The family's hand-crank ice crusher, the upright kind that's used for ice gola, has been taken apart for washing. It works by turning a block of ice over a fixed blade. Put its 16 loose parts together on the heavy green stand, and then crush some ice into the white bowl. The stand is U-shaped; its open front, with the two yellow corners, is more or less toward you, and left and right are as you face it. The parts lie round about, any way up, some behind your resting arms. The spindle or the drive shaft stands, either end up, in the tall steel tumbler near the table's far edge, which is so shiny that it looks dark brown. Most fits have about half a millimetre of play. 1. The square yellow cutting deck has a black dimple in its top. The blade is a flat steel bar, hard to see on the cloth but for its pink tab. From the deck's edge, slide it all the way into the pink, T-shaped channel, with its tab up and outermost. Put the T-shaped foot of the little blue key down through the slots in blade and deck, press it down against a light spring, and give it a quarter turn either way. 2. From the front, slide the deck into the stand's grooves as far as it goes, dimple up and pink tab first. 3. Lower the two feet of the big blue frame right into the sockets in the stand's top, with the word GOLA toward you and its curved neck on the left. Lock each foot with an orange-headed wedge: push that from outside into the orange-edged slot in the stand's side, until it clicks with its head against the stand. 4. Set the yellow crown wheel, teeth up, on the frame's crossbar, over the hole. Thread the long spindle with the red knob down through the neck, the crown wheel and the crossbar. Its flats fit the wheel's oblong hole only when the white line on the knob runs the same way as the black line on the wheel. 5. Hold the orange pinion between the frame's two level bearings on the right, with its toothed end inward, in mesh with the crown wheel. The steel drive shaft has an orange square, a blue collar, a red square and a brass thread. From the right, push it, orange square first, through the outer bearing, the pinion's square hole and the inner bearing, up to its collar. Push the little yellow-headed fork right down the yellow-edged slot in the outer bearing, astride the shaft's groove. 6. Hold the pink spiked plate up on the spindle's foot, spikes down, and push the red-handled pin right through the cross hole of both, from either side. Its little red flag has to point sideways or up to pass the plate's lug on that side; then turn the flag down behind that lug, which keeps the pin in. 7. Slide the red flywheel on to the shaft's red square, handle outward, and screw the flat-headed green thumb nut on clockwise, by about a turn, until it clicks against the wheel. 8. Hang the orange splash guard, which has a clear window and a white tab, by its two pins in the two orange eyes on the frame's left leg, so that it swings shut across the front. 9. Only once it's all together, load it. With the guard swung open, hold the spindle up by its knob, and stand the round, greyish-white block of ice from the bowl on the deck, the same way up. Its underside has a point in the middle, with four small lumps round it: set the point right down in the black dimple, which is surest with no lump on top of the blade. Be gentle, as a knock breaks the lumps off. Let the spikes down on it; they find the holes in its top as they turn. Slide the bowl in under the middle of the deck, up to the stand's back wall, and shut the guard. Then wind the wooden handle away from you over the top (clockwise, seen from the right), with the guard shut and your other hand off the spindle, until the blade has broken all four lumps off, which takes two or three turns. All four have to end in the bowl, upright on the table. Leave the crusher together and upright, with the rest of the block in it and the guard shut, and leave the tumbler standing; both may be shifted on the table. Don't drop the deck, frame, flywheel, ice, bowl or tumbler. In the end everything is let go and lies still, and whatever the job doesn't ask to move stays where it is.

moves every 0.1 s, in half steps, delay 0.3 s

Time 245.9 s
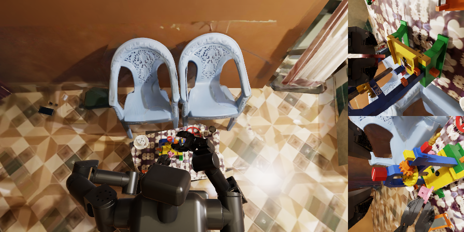C565 R495774340431564534455500411055e569763254 L486813322552547572456443569007e383733279

R504502502 L500514504551512528495
R504502502 L498512506553512528495
R504502502 L498512504553512528495e563528526
L498512506553512528495e568524528
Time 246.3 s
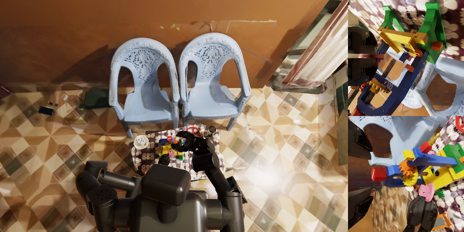C565 R495774340431564534455500411055e569763254 L486814324551527582475414544007e392740281

L502510512543512522495
L500508515532508517495
L498504516516504509494
L500500515506502502494e525490528
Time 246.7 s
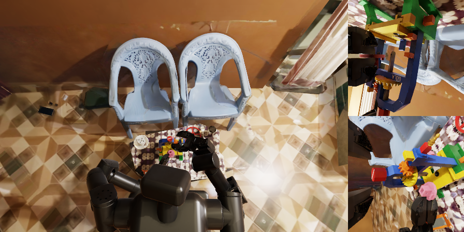C565 R495774340431564535455500411055e569763254 L486816326555504583496400507007e403746285

L498500510e521490528
L503496508
hold
hold
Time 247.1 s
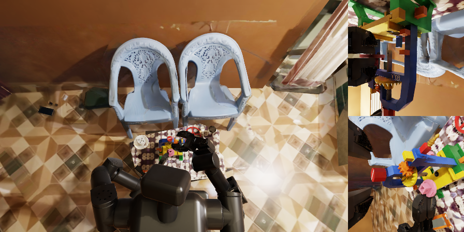C565 R495774340431564535455500411055e569763254 L486816328556500583500400501007e408747287

hold
R490510504498502499500
R482518508498504499500
R472524510500504500500
R469526511500504500500
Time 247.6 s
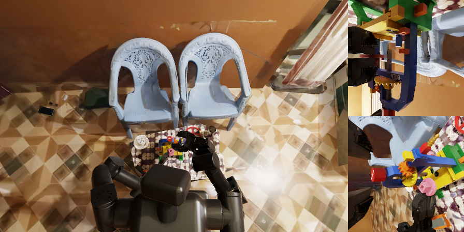C565 R495774340432564535454500411055e568763254 L486816329557500582500400500007e409746288

R474522505
R481514503
R490508504
R492504503
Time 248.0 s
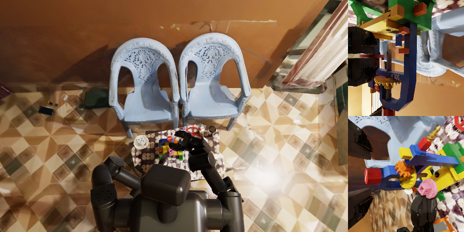C565 R491779342433565537452499412055e565764254 L486816329557500582500400500007e409746289

R495502502500500500460
R496498500502500501460
R496498500502500501460
R498498499500500500470e507498505
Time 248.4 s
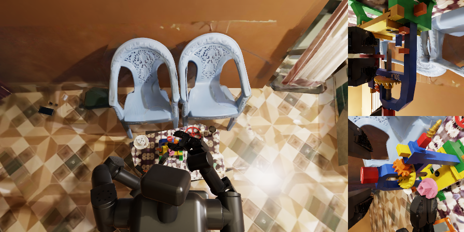C565 R489781343433565536452499413052e563764254 L486816329557500582500400500007e409746289

R497498501500500500469e506498507
R497498501500500500469
hold
hold
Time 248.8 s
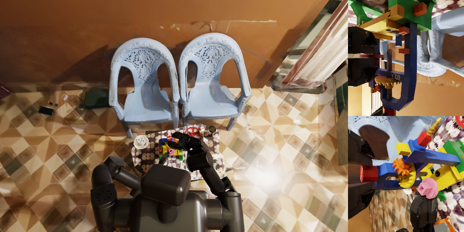C565 R489781343433565537451499413032e563764254 L486816329557500582500400500007e409746289

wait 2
R497488501500494500490
R499476502500490500490
R498460504500486500490
R498452504500482500490
R498454504502484501490
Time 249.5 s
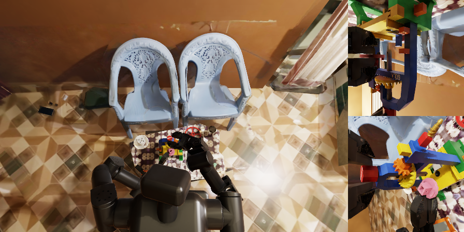C565 R489780343433565535453499412032e565763256 L486816329557500582500400500007e409746289

R499460502502486501490
R499472502502490501490
R499478502502492501490
R497488501
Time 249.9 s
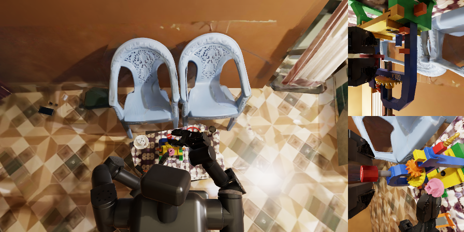C565 R489772343429565527463498407032e568760264 L486816329557500582500400500007e409746289

R499492502
R498496499
R498496499
R498496499
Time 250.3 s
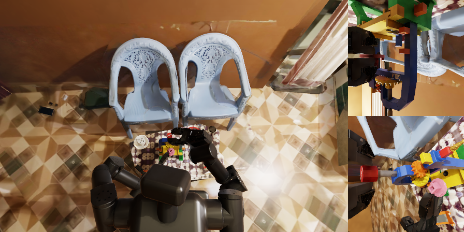C565 R489769343428565524467498406032e570759268 L486816329557500582500400500007e409746289

R498496499
R498496499
R498496499
hold
L498500506499500502494
L496498509498498504494
L494498515
L491500516498498504494e515482528
L493502517e518482529
L507498516
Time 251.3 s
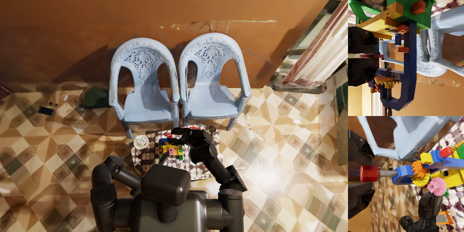C565 R489769343428565524467499406032e570759268 L486816330557501582501400500007e409745290

L504500510
L503502510
L504502512
L504502510
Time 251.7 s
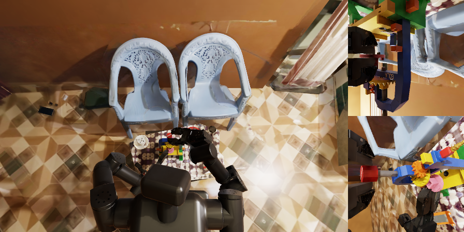C565 R489769343428565524467499406032e570759268 L484816333556502583503400500007e411743293

L504500512
L504502512e512492513
L504500510e512492513
L506500511
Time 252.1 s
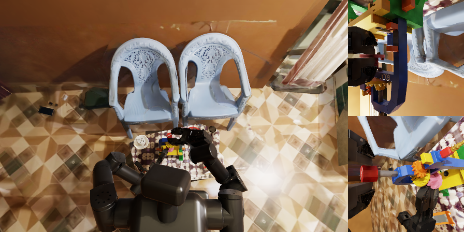C565 R489769343428565524467499406032e570759268 L484816335556502583503400501007e411742294

L504500512
L504500510
L504500510
L505502513
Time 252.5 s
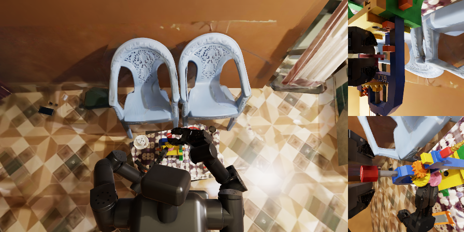C565 R489769343428565524467499406032e570759268 L484816337556502583503400501007e412741295

L504500512
L505500504
L506500500
L505502498
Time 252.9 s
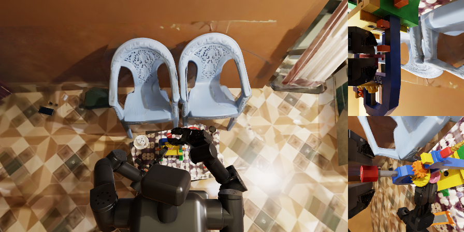C565 R489769343428565524467499406032e570759268 L484816340556502583503400501007e412741296

L505502498
L505500498
L505500498
L505500498
L505502498
L505502498
L504502500
L503502499
L503500497
L503500497
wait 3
R502502501 L503502499498498499494
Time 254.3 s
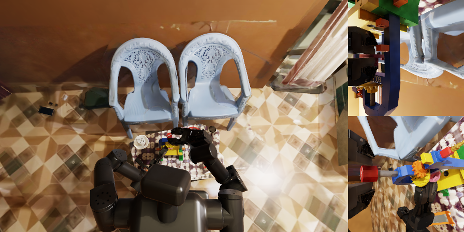C565 R489769343428565524467499406032e570759268 L484816340556502583503400501007e412740296

R502506501 L503502497498494499494
R502512501 L503502497
R502516501 L503500497
R503520499
R500500500500500500490
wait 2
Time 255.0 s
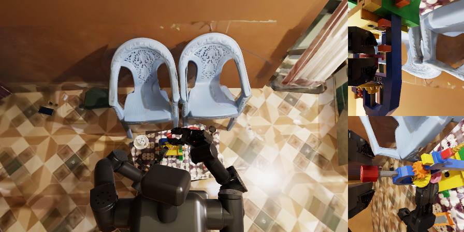C565 R488769343427564524468500405032e570759267 L485816340554503584503400502007e413741296

hold
hold
R500504500
R503506499
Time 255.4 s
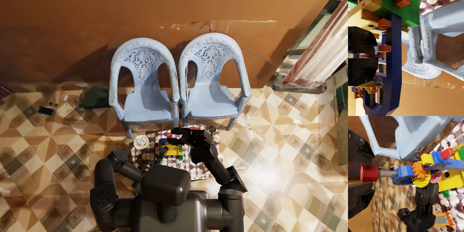C565 R489769343427564524468500405032e570759267 L485816340554503584502400502007e413741296

R503506499
R503508499
R503508499
R503508499
R503508499
R503508499
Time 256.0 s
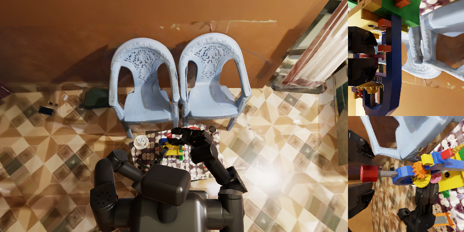C565 R489769343427564524468500405032e570759266 L485816340554503584502400502007e413741296

R503508499
R503508499
R503508499
R503508499
R503508499
R504510500
R505512498
R507512499
R506512500
R506510500
R506510500
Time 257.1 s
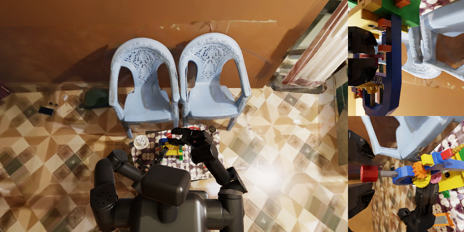C565 R489769343427563524469501405032e570759266 L485816340554503584502400502007e413741296

R506512500
R506512500
R506510500
R506510500
R506512500
R506510500
R506510500
R506510500
R506510500
R506512500
R504510500
R504508500
R504506500
R504506500
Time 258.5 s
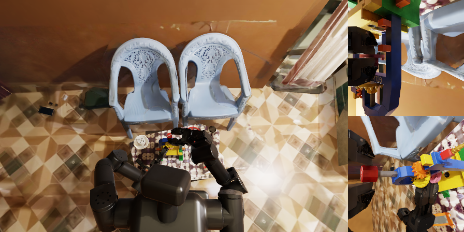C565 R489769343427564524469500405032e570759266 L485816340554503584502400502007e413741296

R504506500
R504506500
R504504502
R504502502
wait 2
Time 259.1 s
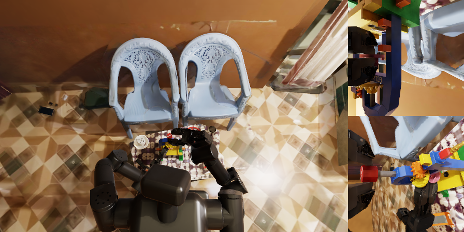C565 R489770343427564524469500405032e570759265 L485816340554503584502400502007e413741296

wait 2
R502506501 L501500498
R502510501 L501500498501498498494
R502512501
R502514501
R501514503
R501514503
R501512503
R501512503
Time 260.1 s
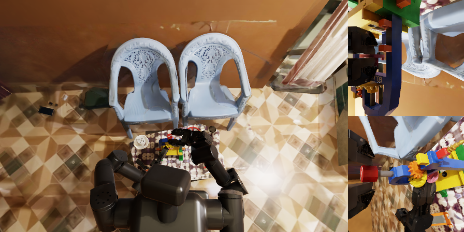C565 R489772343427564524469500405032e570760264 L485816340553502585502400501007e413742295

R501508503
R502504501
hold
hold
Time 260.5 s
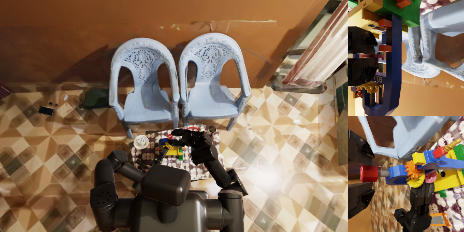C565 R489774343427564524469500405032e570760263 L485816340553502585502400501007e413742295

R501502503500502500515
R501502503500502500515
R501502503500502500514
R496500498500500500507
R496500498
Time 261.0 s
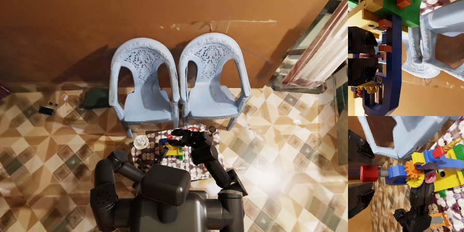C565 R489774343427564524468500405036e570760263 L485816340553502585502400501007e413742295

R495498496
R494496498
R494498498
R511484494
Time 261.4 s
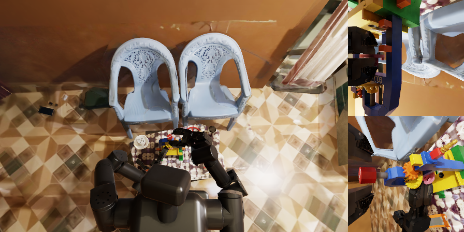C565 R490774343428565525467500406046e570760262 L485816340553502585502400501007e413742295

R527470487
R534472486501498498500
R530480484502496496500
R529498482501492492500
